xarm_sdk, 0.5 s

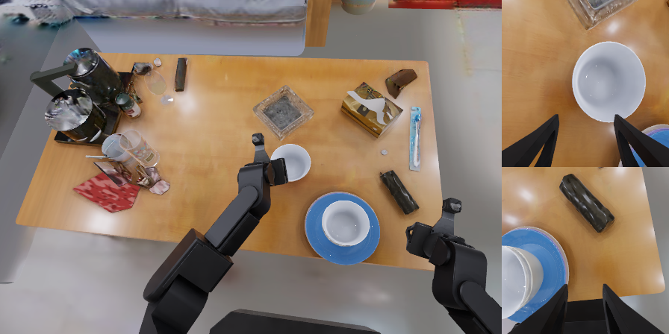R 553 -242 142, 44 9 -89, -17 -97 -19, 35. L 699 119 111, 45 -16 -88, 14 -96 25, 57. Base. Camera 385 51 932, 36 15 -92, 12 -99 -11
right.set_servo_cartesian([553.2, -242.4, 141.9, -168.1, -24.4, -15.2])
right.set_gripper_position(297)
left.set_servo_cartesian([699.3, 119.5, 110.6, 164.2, -24.2, 14.9])
left.set_gripper_position(485)
base.move(0.0, 0.0, 0.0)

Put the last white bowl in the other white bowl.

right.set_servo_cartesian([553.1, -242.3, 142.0, -168.1, -24.4, -15.2])
right.set_gripper_position(303)
left.set_servo_cartesian([710.3, 129.4, 92.5, 164.9, -23.3, 15.8])
left.set_gripper_position(490)
